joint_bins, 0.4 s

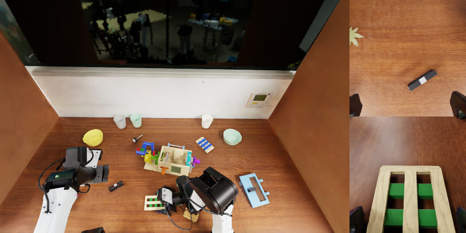R joints 35 110 18 49 -48 -36, 174 28 12, -3 89 -45, 100 3 0, 79. L joints 10 58 57 -58 4 8, 248 282 201, 49 1 -87, 2 -100 -1, 79. Camera -57 -32 886, 69 -3 -73, -1 -100 3

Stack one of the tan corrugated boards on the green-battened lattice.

110 87 114 82 122 114 217 155 173 142 138 140 186 214
